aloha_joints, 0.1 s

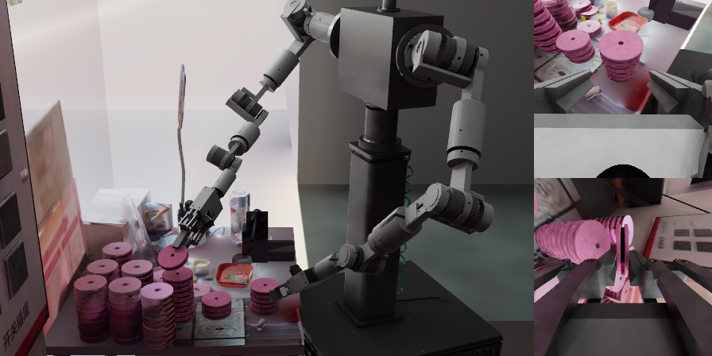R joints 139 -92 -136 -41 13 14 -63, 618 56 214, 68 57 -45, 34 29 89, 15. L joints 70 56 -12 -73 -8 -8 -28, 356 208 90, 19 -72 -66, -97 -26 0, 74. Camera 949 1670 1020, -33 -88 -34, -94 35 0
[1.221, 0.984, -0.210, -1.274, -0.134, -0.132, -0.492, 0.99, 2.431, -1.599, -2.369, -0.719, 0.234, 0.245, -1.102, 0.20]

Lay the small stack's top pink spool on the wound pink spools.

[1.221, 0.984, -0.210, -1.274, -0.134, -0.132, -0.492, 0.99, 2.425, -1.624, -2.354, -0.677, 0.207, 0.219, -1.096, 0.00]
